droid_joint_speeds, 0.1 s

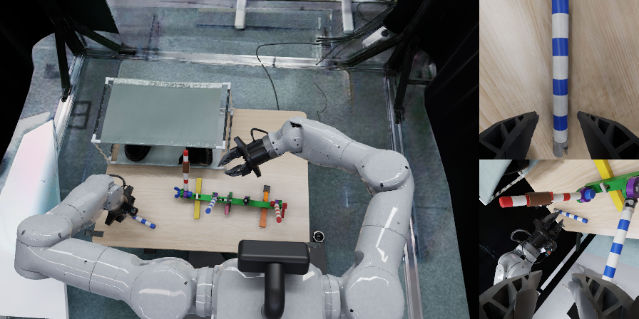R joints -2 -70 -31 -73 -143 46 -29, 378 124 254, -31 85 -43, -58 -53 -62, 30. L joints -16 -14 67 -87 7 -12 -36, 276 482 39, 1 0 -100, -92 40 -1, 37. Camera -23 53 1304, 38 2 -92, 5 -100 0

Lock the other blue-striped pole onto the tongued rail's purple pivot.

[0.00, 0.00, 0.00, 0.00, 0.00, 0.00, 0.00, 0.60, 0.18, -0.13, -0.01, 0.08, -0.08, 0.03, 0.14, 0.52]
